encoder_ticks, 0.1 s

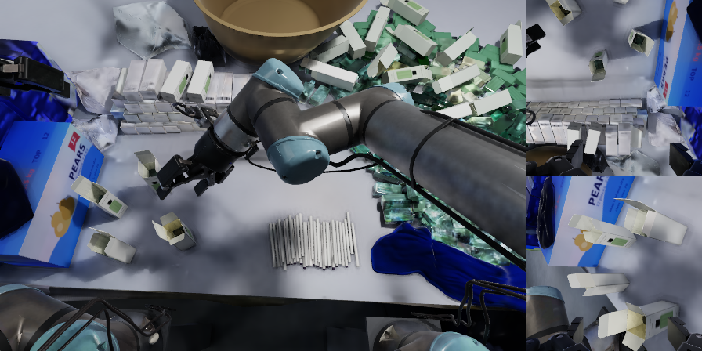R joints 113 -83 115 -114 -42 166, 293 182 190, -37 65 -67, 38 -55 -75, 88. L joints 71 -126 113 -102 -82 -16, 374 352 402, 44 -1 -90, 2 100 0, 88. Camera 70 -6 756, 43 3 -90, 3 -100 -2
3333,1102,3361,748,1569,3939,88,2858,616,3333,882,1111,1871,88

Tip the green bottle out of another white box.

3319,1174,3368,612,1607,3725,88,2858,616,3333,882,1111,1871,88
